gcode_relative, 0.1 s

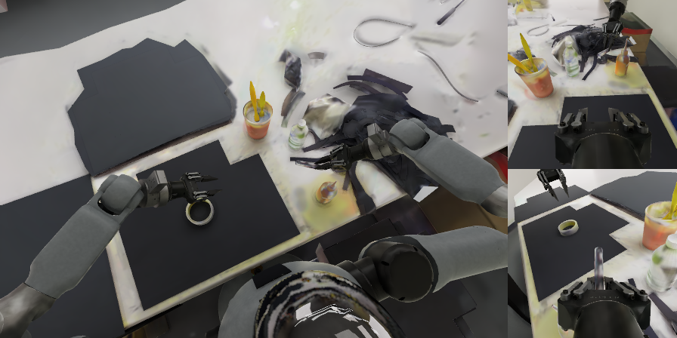R 336 -321 150, 28 71 -64, 85 -50 -18, 18. L 399 22 199, -3 -79 -62, -100 4 0, 40. Camera 99 31 1056, 33 -15 -93, -42 -91 0

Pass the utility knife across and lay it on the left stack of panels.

T1 G91 G1 X3.1 Y14.0 Z1.2 A-0.5 B-0.3 C2.0 S0.0
T2 G91 G1 X0.0 Y0.0 Z0.0 A0.0 B0.0 C0.0 S40.3
